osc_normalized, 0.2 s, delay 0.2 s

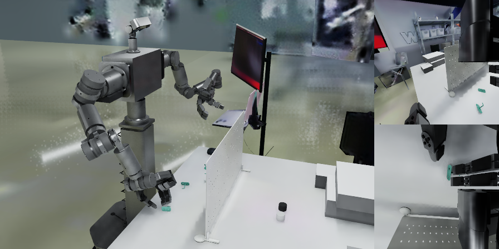R 253 -284 47, 44 -25 -86, -64 -77 -10, 46, tips -107 -45 147, -124 -93 146, -100 -110 145, -51 -80 42, -35 -101 42. L 338 444 340, 92 0 -39, 14 -94 32, 168, tips -105 4 160, -204 187 112, -182 211 113, -47 84 41, -29 104 40. Camera 898 -1679 1015, -32 88 -34, 94 34 0

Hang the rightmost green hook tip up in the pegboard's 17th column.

[0.013, 0.023, 0.018, -0.034, -0.075, 0.152, 0.45, 0.000, 0.000, 0.000, 0.000, 0.000, 0.000, 0.000, 0.000, 0.000, 0.000, 0.000, 0.000, 0.000, 0.000, 0.000, 0.000, 0.000, 0.000, 0.000, 0.000, 0.000, -1.00, 0.000, 0.000, 0.000, 0.000, 0.000, 0.000, 0.000, 0.000, 0.000, 0.000, 0.000, 0.000, 0.000, 0.000, 0.000]
